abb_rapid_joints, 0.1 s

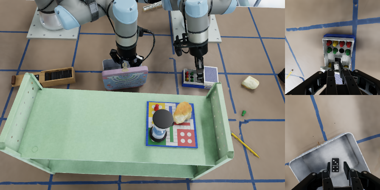R joints 124 -76 118 -132 -91 -130, 340 11 68, 0 0 -100, 28 96 0, 36. L joints -85 -86 -154 -11 104 101, 355 331 54, 30 25 -92, -95 11 -28, 15. Camera 889 38 807, -49 5 -87, 1 100 5
T_ROB_R: MoveAbsJ [123.6,-76.5,117.8,-131.8,-91.0,-130.3], vmax, fine, tool0;
T_ROB_R: g_MoveTo 36.3;
T_ROB_L: MoveAbsJ [-84.9,-85.7,-153.7,-10.9,103.7,100.9], vmax, fine, tool0;
T_ROB_L: g_MoveTo 15.0;

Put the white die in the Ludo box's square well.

T_ROB_R: g_MoveTo 36.5;
T_ROB_L: MoveAbsJ [-87.0,-90.8,-156.0,-0.8,106.3,99.7], vmax, fine, tool0;
T_ROB_L: g_MoveTo 0.4;
